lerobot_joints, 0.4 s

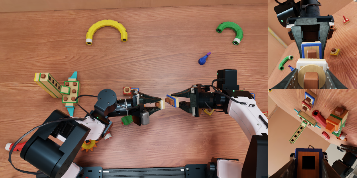R joints -4 84 39 -30 -66 68, 255 -116 135, 18 90 -40, -82 -9 -56, 30. L joints -32 100 24 69 52 42, 233 -53 160, 10 -99 -8, -80 -4 -60, 30. Camera 19 24 908, 34 1 -94, -2 -100 -1
{"right_j1.pos": -4.4, "right_j2.pos": 84.3, "right_j3.pos": 38.6, "right_j4.pos": -30.3, "right_j5.pos": -65.7, "right_j6.pos": 68.0, "right_grip.pos": 33, "left_j1.pos": -32.2, "left_j2.pos": 99.7, "left_j3.pos": 23.6, "left_j4.pos": 69.3, "left_j5.pos": 51.8, "left_j6.pos": 42.1, "left_grip.pos": 33}

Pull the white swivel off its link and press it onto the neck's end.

{"right_j1.pos": -4.1, "right_j2.pos": 84.0, "right_j3.pos": 39.7, "right_j4.pos": -31.5, "right_j5.pos": -69.7, "right_j6.pos": 66.8, "right_grip.pos": 0, "left_j1.pos": -32.2, "left_j2.pos": 99.8, "left_j3.pos": 23.7, "left_j4.pos": 68.8, "left_j5.pos": 49.0, "left_j6.pos": 42.3, "left_grip.pos": 0}
